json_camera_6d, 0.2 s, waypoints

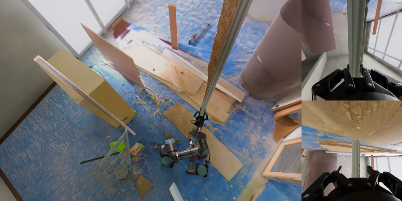R 612 403 2314, 36 -82 45, -92 -26 28, 88. L 497 84 1631, 25 -97 -6, -93 -25 26, 39. Camera 2595, -17 -35 -92
{"right": {"position": [0.612, 0.403, 2.314], "rotation": [0.117, 0.520, 0.846, -0.924, -0.255, 0.284], "gripper": 0.088}, "left": {"position": [0.497, 0.084, 1.631], "rotation": [0.271, 0.012, 0.963, -0.931, -0.252, 0.265], "gripper": 0.039}}

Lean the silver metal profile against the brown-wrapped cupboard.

{"right": {"position": [0.608, 0.411, 2.306], "rotation": [0.115, 0.517, 0.848, -0.924, -0.258, 0.283], "gripper": 0.088}, "left": {"position": [0.455, 0.059, 1.650], "rotation": [0.247, 0.007, 0.969, -0.952, -0.186, 0.243], "gripper": 0.000}}
